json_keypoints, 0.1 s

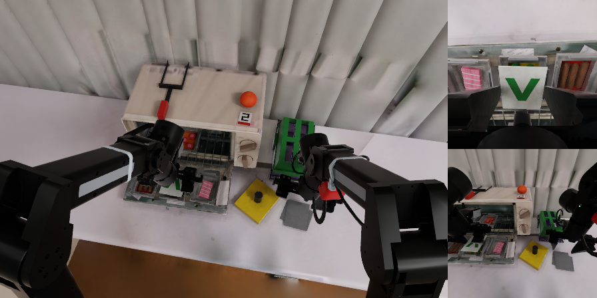R 379 -158 43, 5 6 -100, 17 98 6, 71. L 367 177 92, 25 -2 -97, 4 100 -1, 59. Camera 47 -2 793, 53 8 -84, 14 -99 0
{"right": {"points": [373.1, -165.4, 163.1, 370.8, -203.1, 40.4, 386.3, -113.8, 46.3]}, "left": {"points": [337.0, 178.6, 208.4, 368.6, 216.3, 91.9, 365.4, 136.9, 92.5]}}

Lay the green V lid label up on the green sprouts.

{"right": {"points": [372.0, -163.2, 157.3, 366.3, -207.8, 37.0, 380.3, -117.5, 37.6]}, "left": {"points": [336.9, 178.8, 208.4, 368.5, 213.4, 91.9, 365.5, 139.8, 92.5]}}
